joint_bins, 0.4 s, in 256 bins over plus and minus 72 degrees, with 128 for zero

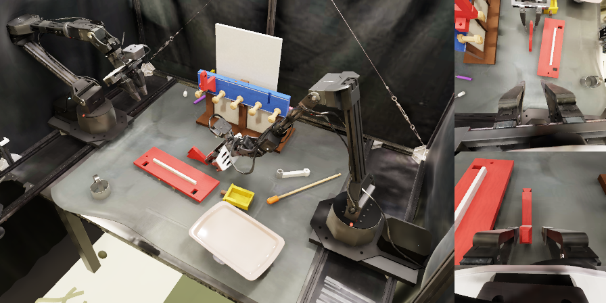R joints -10 20 40 -17 -26 10, 48 15 32, 0 82 -57, 100 0 0, 32. L joints 8 -55 52 -1 58 2, 32 261 207, 5 -57 -82, -99 -11 2, 30. Camera -682 -461 855, 64 36 -68, 49 -87 0

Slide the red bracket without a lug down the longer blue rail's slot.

128 128 127 128 128 128 142 128 128 128 128 128 128 130
